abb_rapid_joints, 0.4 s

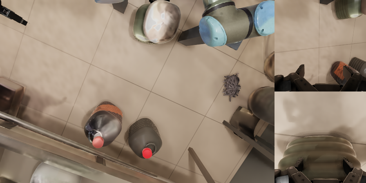R joints 128 15 87 -159 -73 205, 79 31 111, -60 -9 -80, 15 -99 0, 87. L joints 206 -59 114 -129 -71 -65, -402 621 637, -18 -41 -89, 1 -91 42, 87. Camera -314 85 1531, -18 -14 -97, 43 -90 5
T_ROB_R: MoveAbsJ [127.6,14.8,86.8,-158.5,-72.9,205.1], vmax, fine, tool0;
T_ROB_R: g_MoveTo 87.4;
T_ROB_L: MoveAbsJ [205.7,-58.5,114.3,-128.5,-70.6,-64.6], vmax, fine, tool0;
T_ROB_L: g_MoveTo 87.0;

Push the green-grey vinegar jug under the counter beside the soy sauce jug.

T_ROB_R: MoveAbsJ [129.3,14.9,88.0,-159.1,-71.8,206.0], vmax, fine, tool0;
T_ROB_R: g_MoveTo 87.6;
T_ROB_L: g_MoveTo 87.1;
